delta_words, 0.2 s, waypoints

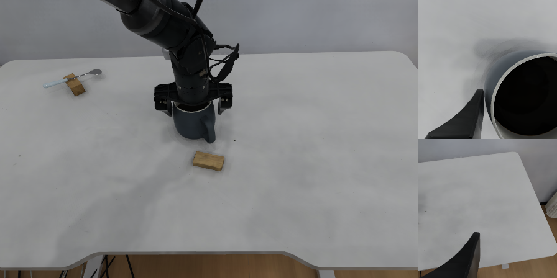R 327 101 97, 9 65 76, 99 3 -14, 100. L -42 405 417, -2 94 33, 100 1 4, 99. Camera 469, -3 77 63, 100 3 0

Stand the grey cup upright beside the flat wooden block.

R right 0 L left 3 up 15 near 5 tipleft 1 open 1
